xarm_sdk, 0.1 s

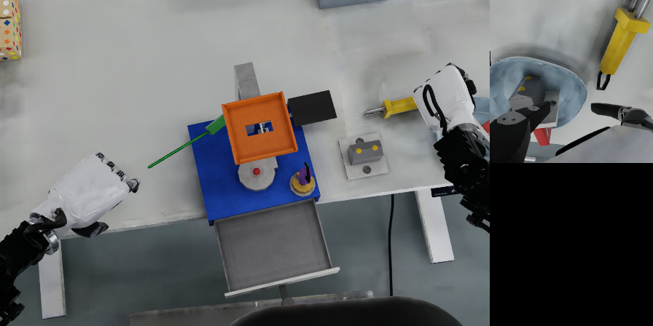R 496 -314 79, 16 -28 -95, 92 39 3, 39, tips -15 115 193, -15 180 201, -26 128 150, -48 134 144, -69 139 137. L 355 219 99, -11 -35 -93, 73 -66 17, 64, tips 57 113 194, 59 198 201, 60 136 146, 80 139 136, 101 145 128. Camera 95 35 1181, 29 -1 -96, -5 -100 0
right.set_servo_cartesian([495.9, -313.8, 79.4, 177.9, 18.8, 112.4])
right.set_gripper_position(349)
right.move_thumb(-14.9, 114.7, 192.7)
right.move_index(-15.5, 179.7, 200.9)
right.move_middle(-26.3, 127.7, 149.8)
right.move_ring(-47.8, 134.2, 143.6)
right.move_little(-68.8, 139.5, 137.5)
left.set_servo_cartesian([355.1, 218.9, 98.9, 169.7, 19.2, 44.5])
left.set_gripper_position(564)
left.move_thumb(57.1, 113.4, 193.8)
left.move_index(58.7, 197.8, 201.3)
left.move_middle(59.8, 135.5, 146.3)
left.move_ring(79.8, 139.4, 136.4)
left.move_little(100.7, 144.7, 128.5)

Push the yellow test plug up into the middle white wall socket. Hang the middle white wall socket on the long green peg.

right.set_servo_cartesian([503.7, -307.4, 74.6, 177.6, 16.8, 110.9])
right.set_gripper_position(335)
right.move_thumb(-14.9, 115.2, 192.7)
right.move_index(-15.5, 179.3, 200.9)
left.set_servo_cartesian([366.8, 227.6, 92.9, 171.6, 18.1, 45.6])
left.set_gripper_position(609)
left.move_thumb(57.2, 114.1, 193.8)
left.move_index(58.7, 197.3, 201.3)
